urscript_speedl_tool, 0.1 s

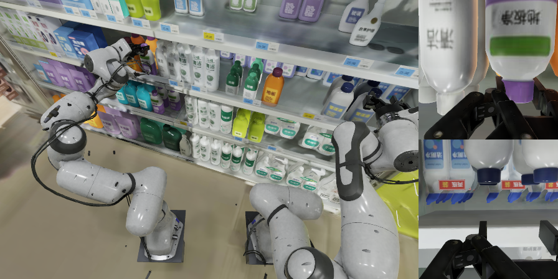R 617 564 608, 33 21 92, -94 0 34, 65. L -345 646 1089, 46 29 84, -87 -1 49, 36. Camera 1140, -1 80 60, 100 1 0

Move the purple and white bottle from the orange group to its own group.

speedl(in_tool([0.000, 0.000, 0.000, 0.00, 0.00, 0.00]), a=5) # right
rq_move(67) # right
speedl(in_tool([-0.078, -0.003, -0.032, -0.02, -0.05, 0.01]), a=5) # left
rq_move(255) # left
